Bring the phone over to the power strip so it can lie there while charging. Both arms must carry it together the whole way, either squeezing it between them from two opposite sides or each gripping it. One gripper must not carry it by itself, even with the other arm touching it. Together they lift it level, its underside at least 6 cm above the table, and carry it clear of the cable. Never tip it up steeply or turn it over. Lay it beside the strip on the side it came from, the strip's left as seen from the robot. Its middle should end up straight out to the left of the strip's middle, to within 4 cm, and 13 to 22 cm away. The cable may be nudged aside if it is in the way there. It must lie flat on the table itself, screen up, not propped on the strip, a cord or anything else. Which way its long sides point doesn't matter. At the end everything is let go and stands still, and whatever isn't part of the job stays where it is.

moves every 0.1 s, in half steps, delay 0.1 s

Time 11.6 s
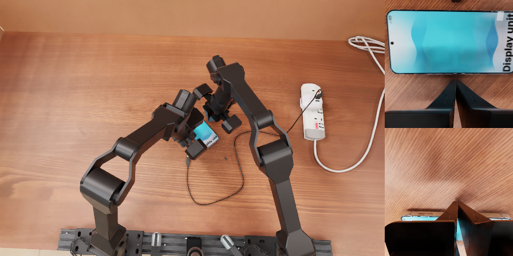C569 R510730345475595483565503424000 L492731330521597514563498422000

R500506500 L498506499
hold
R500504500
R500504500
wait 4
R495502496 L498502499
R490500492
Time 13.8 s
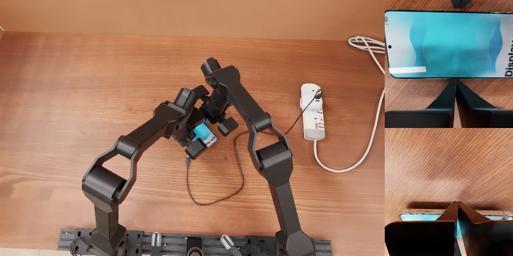C569 R507728343477596486564504423000 L491729330518598511564497423000

R492426493504498508500 L506418507
R491428490504498508500 L507418505
R493446491502500505500 L507436505
R492462493501500504500 L506452507
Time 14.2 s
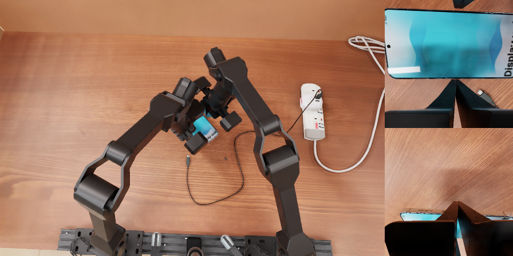C569 R508714343473596490564510423000 L491715330518598512564497423000

R489482494 L507474505
R489494494 L509484505504502495500
R490500492 L507492505
R490500492 L507492505
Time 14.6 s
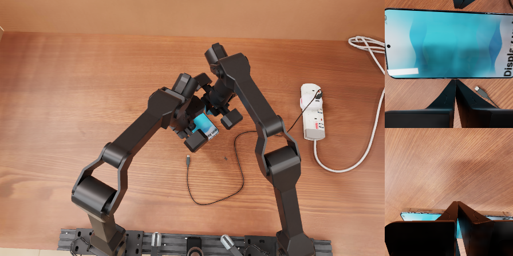C569 R508710344473596491563511423000 L491712330519598512564497423000

R490500492 L507492505
R490500492 L506492507
R490500492 L506490507
R490500492 L506490507
R490500492 L507492505
R499500497499496502500 L516490508507500494500
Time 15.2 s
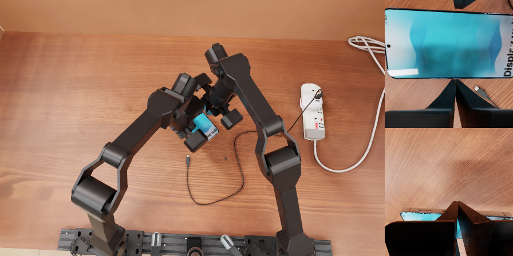C569 R508710344473596491563511423000 L491712330519597512564497423000

R508500501501496504500 L526488511509498493500
R528500510502494505500 L546486519514498486500
R545500516504494506500 L561484525518496481500
R561498525507492505500 L576482532519494477500
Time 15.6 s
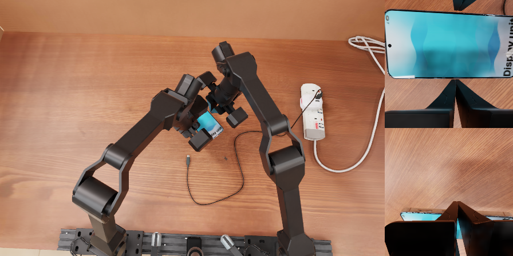C569 R513710346471595492564513425000 L497711332524596517565498424000

R571498528508492503500 L586480533520492475500
R574498531509492499500 L591480537521492478500
R574498531510494497500 L591482537520494482500
R574498531511494493500 L589482537516494485500
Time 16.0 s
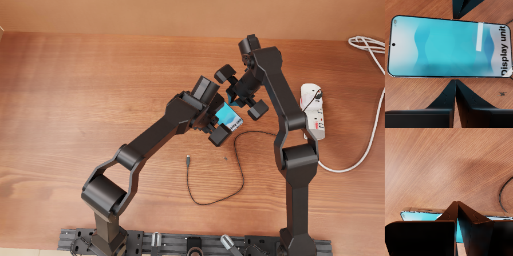C569 R528709353471596498567519429000 L513710338535589530568498427000

R574500529512494491500 L589482537514492486500
R574500531511494487500 L589482537513492488500
R574500531512496485500 L586482538510492491500
R576498532513496481500 L586482538507492494500
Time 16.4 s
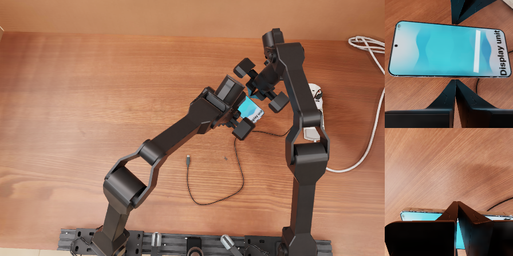C569 R547709361480598507572519433000 L532709345540583539572498430000

R576502532514498480500 L587484536507492494500
R562516527514498480500 L576502532503494497500
R553536524512498483500 L564520528503494499500
R527556512506496489500 L538540518
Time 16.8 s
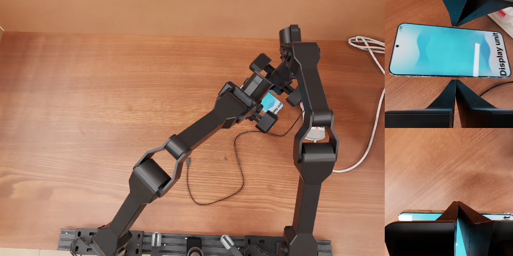C569 R560711366492598516574516435000 L546711350539582542574499433000

R509562505 L520552509
R498560499 L508552507
R494554498 L504544506
R492542497 L502530505
